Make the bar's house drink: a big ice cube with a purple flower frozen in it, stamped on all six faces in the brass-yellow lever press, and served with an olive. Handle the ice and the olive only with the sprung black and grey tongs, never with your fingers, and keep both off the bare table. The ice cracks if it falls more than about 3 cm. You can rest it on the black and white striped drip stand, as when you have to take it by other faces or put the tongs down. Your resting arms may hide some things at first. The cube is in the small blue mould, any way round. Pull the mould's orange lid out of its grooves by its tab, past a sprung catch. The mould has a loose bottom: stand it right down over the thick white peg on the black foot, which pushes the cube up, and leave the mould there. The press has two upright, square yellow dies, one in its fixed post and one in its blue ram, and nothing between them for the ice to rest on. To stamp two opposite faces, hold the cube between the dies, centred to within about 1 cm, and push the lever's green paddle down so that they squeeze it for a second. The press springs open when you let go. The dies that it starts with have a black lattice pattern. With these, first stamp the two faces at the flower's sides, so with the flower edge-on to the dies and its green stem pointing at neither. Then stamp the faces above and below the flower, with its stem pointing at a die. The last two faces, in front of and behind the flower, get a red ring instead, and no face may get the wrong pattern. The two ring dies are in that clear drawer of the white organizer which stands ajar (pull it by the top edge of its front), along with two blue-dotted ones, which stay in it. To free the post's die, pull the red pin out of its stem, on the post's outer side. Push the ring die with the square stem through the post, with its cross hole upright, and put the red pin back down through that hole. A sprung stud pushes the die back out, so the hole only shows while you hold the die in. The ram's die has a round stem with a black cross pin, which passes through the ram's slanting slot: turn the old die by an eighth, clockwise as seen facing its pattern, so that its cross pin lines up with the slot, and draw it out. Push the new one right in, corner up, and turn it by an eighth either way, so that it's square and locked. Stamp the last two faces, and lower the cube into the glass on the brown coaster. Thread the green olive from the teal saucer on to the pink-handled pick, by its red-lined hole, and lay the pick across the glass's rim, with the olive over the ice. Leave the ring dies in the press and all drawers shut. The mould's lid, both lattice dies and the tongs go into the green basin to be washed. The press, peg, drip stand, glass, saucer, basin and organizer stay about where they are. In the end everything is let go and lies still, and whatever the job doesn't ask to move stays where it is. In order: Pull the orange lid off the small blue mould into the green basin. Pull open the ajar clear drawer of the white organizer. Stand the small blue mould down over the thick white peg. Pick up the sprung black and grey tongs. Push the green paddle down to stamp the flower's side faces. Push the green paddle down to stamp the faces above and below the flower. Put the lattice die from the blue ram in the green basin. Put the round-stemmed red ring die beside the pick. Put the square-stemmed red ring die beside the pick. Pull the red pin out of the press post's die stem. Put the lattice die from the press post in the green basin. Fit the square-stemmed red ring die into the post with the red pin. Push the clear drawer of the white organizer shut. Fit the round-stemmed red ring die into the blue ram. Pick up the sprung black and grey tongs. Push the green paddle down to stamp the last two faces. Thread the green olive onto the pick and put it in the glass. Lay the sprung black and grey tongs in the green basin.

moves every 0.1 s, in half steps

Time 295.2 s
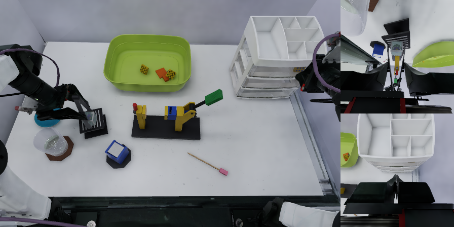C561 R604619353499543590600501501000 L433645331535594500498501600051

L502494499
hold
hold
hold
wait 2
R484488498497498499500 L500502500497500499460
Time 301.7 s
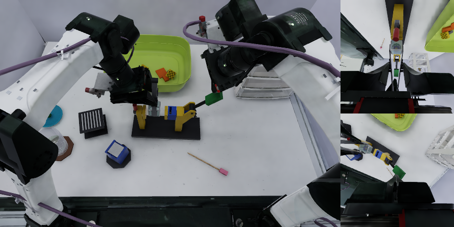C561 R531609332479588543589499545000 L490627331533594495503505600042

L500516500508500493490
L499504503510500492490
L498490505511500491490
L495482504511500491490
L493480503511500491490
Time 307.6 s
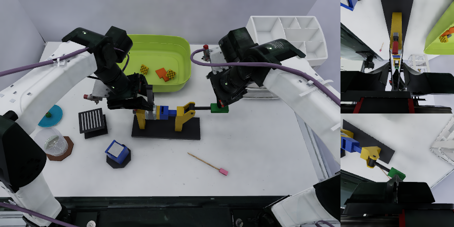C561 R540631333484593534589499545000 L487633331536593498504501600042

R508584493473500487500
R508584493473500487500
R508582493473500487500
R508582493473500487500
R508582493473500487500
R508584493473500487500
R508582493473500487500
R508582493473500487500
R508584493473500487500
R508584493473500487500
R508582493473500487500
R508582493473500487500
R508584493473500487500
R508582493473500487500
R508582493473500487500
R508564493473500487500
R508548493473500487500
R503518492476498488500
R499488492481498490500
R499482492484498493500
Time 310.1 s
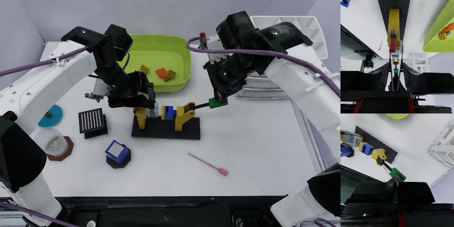C561 R535620333480591536588500547000 L488631333538592500504499600042

R477432490513504506500 L493508492495498504490
R483438490510506504500 L503500490495500504490
R492448490507506501500 L513490488495502504490
R497464493504506498500 L513468488
R500474494 L514446492
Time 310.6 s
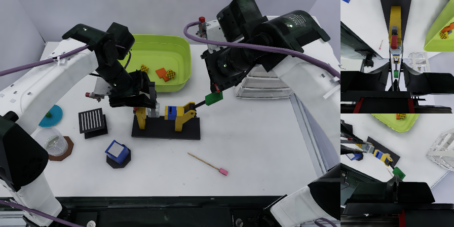C561 R530610333476587543588501547000 L489629332538592499504499600042

R501490493498504496500 L508432493
R506496493498504494500 L500428489
R505496496498504496500 L478434483500494504490
R503494497 L456440477502492504490
R501496497 L455464475500492504490
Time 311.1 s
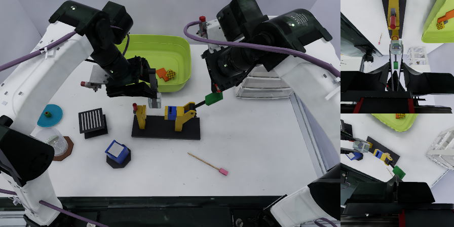C561 R531609332477587543589500546000 L490616332539592501503498600042

L437454474507488501490
L421446476514486498490
R501506502 L405446474516482498490
R499506503 L400454476514482498490
R499504503 L400472476512484502490
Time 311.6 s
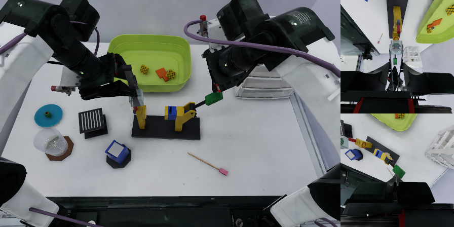C561 R531608332478587543589499546000 L475608328540591510491493599042

R499504503 L402490477506486504490
R499504503 L432500480502492504490
R499504503 L433506478500492504490
L429510473500492504490
L411514467498488505490
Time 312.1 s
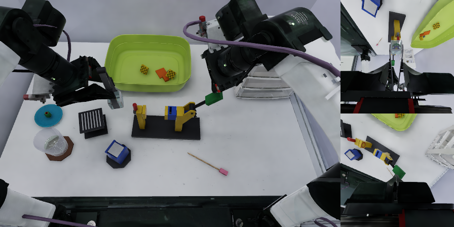C561 R531609332479588543589499546000 L461608325538592514481493598042

L430506472500492504490
L432508471500494504490
L432516469499496503490
L415526465495492504490
L432518471497494503490
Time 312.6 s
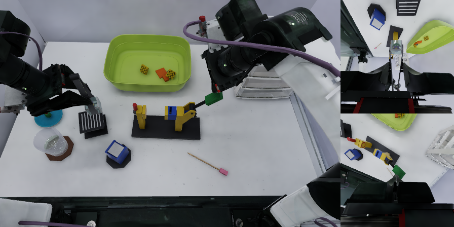C561 R531609332479588543589499546000 L446611322534593516471494595042

L440516468498496501490
L441520466496496502490
L424530462494492500490
L440520470496494502490
L444522469496496500490
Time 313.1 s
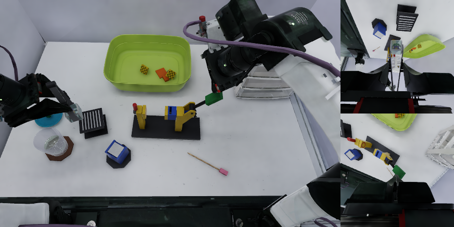C561 R531609332479588543589499546000 L433615319532593517462496593042

L443524467496498500490
L426532461496494500490
L443524467496496500490
L448524467496498500490
L446524468497498499490
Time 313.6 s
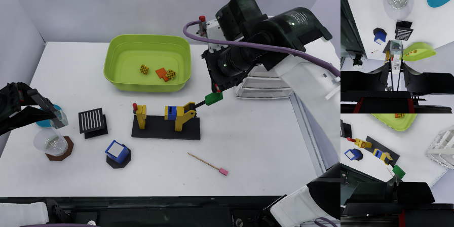C561 R531609332479588543589499546000 L421619316531593517456498590042

L434532464495494498490
L444530469495494498490
L455530475495498498490
L464530480495502498490
L460534482495500498490
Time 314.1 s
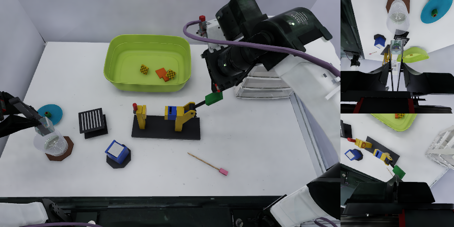C561 R531609332478588543589499546000 L410622312531593519449499586042

L463532483495500498490
L470530484495500498490
L477524486
L486526486
L491530489
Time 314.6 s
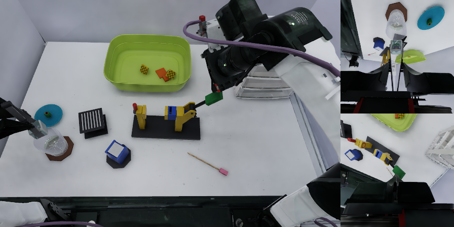C561 R531609332478588543589499546000 L405625311531593519447500585042

L495534489
L494534490
L492530490
L494524490
L494520490
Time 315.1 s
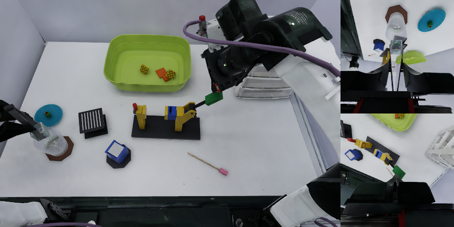C561 R531609332478588543589499546000 L405628311531593519448500585042

L496518491
L497516488
L497514488
L499514487
L498512490
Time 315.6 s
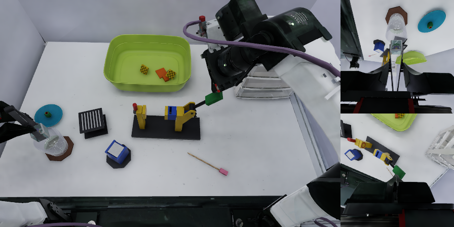C561 R531609332479588543589499546000 L404629310531593518448501586042

L499510492
L500506496
hold
hold
hold
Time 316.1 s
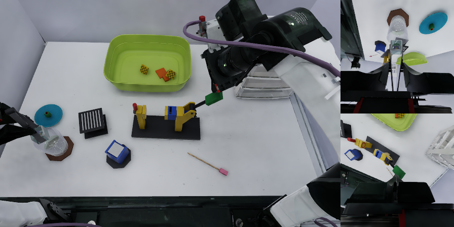C561 R531609332479588543589499546000 L404630310532593517449502586042

hold
L502504506501500502490
L504512509502500504490
L503520514
L503524514502500506490
L503526514502500506490
L503530512
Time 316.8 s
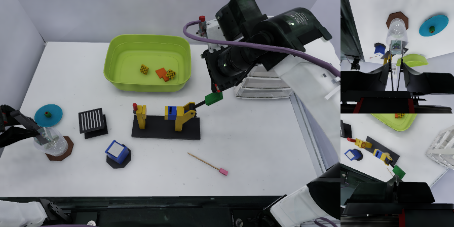C561 R531609332479588543589499546000 L404635310531594516450502586042

L502530510
L502530510
L502530510
L502530510
L502530510
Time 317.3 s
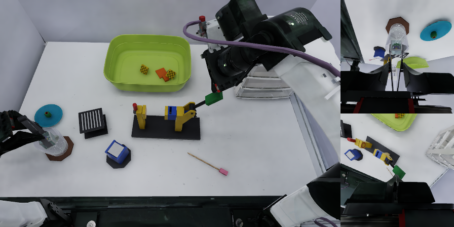C561 R531609332479588543589499546000 L404642310530594516449502586042

L500530511
L500530511
L501528513
L502522510
L504518509
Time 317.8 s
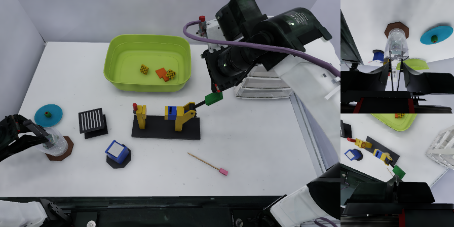C561 R531609332479588543589499546000 L404647310530594517449501586042

L505518507
L505516507
L507516506499500498490
L507516506
L507514506
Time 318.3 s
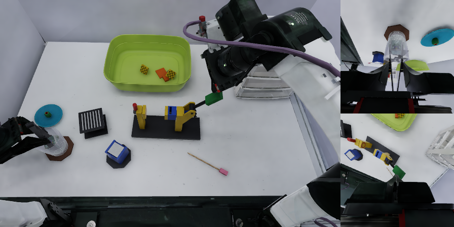C561 R531609332479588543589499546000 L404650310530594516449501586042

L506510504
L505504507
L505500507
L505500507
L507500506
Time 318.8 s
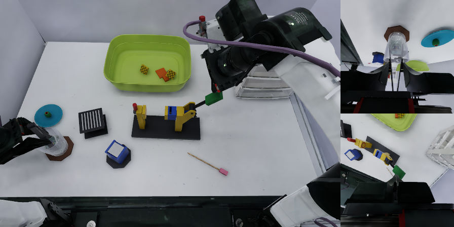C561 R531609332479588543589499546000 L405651310530594516450501586042

L506500504
L504500505
hold
hold
hold
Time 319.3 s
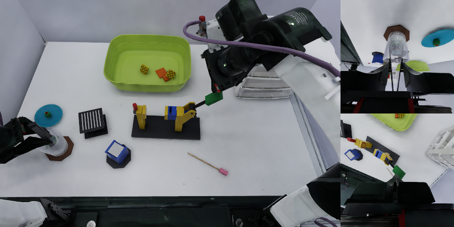C561 R531609332479588543589499546000 L405651310530594516449501586042

hold
R507488486503496503538 L502498499500500500514
R515478474507490506538
R527486448513480512531
R530488430523472519500 L500498500500500500492
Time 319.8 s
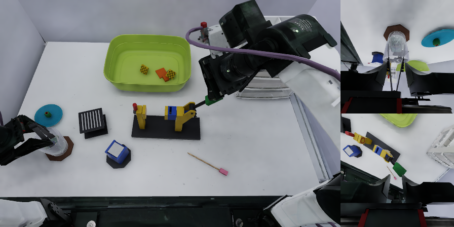C561 R533611327476588541587501549037 L405651311530594516449501586054

R526488442523476519500 L500498500500500500491
R514500455525474520500 L501492497499500498493
R504520472525474520500 L501486497
R507550469519472516500 L501482497
R507552465519472516500 L503476497
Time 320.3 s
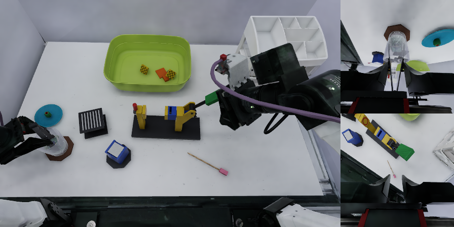C561 R540618313463582544580504560037 L405651310530594516449502586047

R504540468525472520500 L501468497499500498500
R501540471525472520500 L501464497
R503546471525472518500 L501458497
R500548472525472518500 L503454497
R500548472522472517500 L503452497
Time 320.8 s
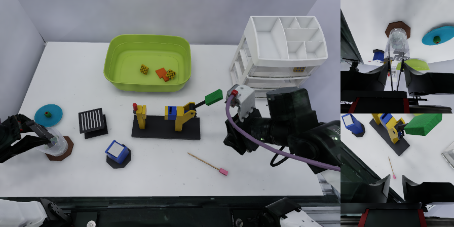C561 R544632304451574545571505570037 L405647310531594515449503586047

R501550470522472517500 L503448497
R501550471523472519500 L503446497
R501552470522472517500 L502446495
R499554466522472517500 L503446497
R499552466522470517500 L503446497
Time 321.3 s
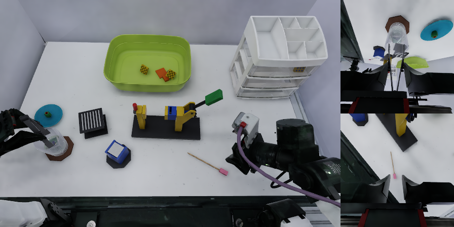C561 R547645296440566545563505577037 L405641311531594515449503586047

R499552466519470516500 L503446497
R499558466519472514500 L501442497503500503500
R495562467517470515500 L502438499504500505500
R491548473513474512500 L502446499504500505500
R490536485513478510500 L503430503508502514500
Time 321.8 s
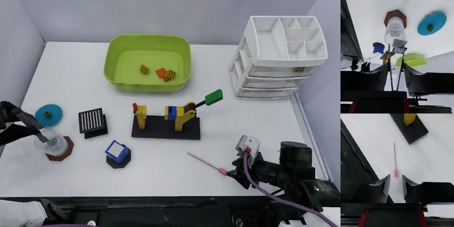C561 R550659289433560544556503583037 L404633312529594517449500586047

R485524495514482507500 L504416505512502523500
R485516500511486506500 L503424503512502523500
R487506501507490506500 L499418503512500530500
R489492505507492506500 L496418500511500532500
R490490502505494507500 L493424503509500533500
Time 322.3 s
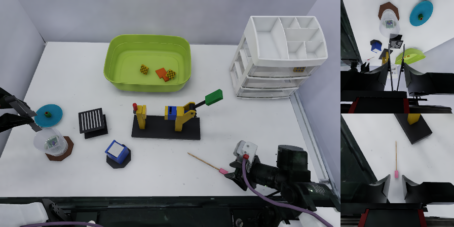C561 R550663289430558543553500585037 L406619315518595525453486587047

R491492499502494506500 L492422512512500540500
R490494497502494506500 L493426514512498547500
R492496497502494506500 L493442525509498555500
R495496498 L488456533509496559500
R497500497 L479488539499494561500
